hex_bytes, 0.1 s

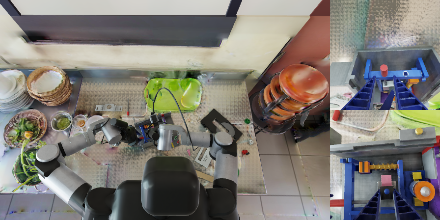R -46 1117 367, -25 86 45, 94 10 33, 22. L -133 1109 319, 36 92 12, -32 0 95, 31. Camera 1171, 2 91 41, 100 -2 0

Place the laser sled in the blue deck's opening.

800800800800800800D1780082075E7ED80F7B4B07
